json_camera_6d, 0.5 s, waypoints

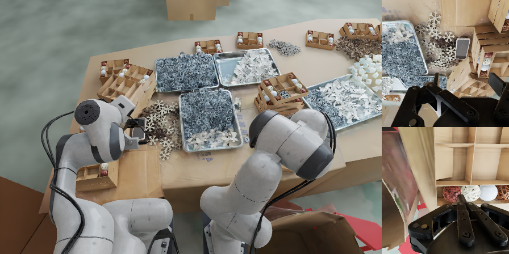R 553 179 1164, 4 47 88, 14 -88 46, 0. L -256 -4 907, 3 10 99, -100 6 3, 88. Camera 1142, -2 -54 -84
{"right": {"position": [0.553, 0.179, 1.164], "rotation": [-0.990, -0.102, 0.095, 0.135, -0.876, 0.463], "gripper": 0.000}, "left": {"position": [-0.256, -0.004, 0.907], "rotation": [0.056, 0.993, -0.102, -0.998, 0.059, 0.026], "gripper": 0.088}}

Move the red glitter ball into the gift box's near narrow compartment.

{"right": {"position": [0.548, 0.184, 1.156], "rotation": [-0.991, -0.099, 0.091, 0.130, -0.876, 0.464], "gripper": 0.000}, "left": {"position": [-0.256, -0.004, 0.907], "rotation": [0.056, 0.993, -0.102, -0.998, 0.059, 0.026], "gripper": 0.088}}
